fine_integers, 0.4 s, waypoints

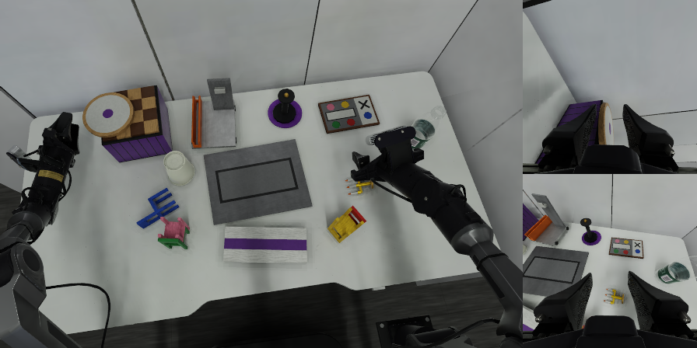R 399 -263 176, 72 15 -68, 22 -98 1, 58. L 571 419 146, 98 -19 -4, 0 -21 98, 44. Camera 109 12 860, 36 -4 -93, -12 -99 0
39881,-26277,17634,-27957,-3140,-12202,5813,57089,41946,14590,14630,9732,12042,4440

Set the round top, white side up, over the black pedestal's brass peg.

39890,-26281,17636,-27957,-3142,-12204,5873,55618,41313,12819,13727,10002,10818,4363
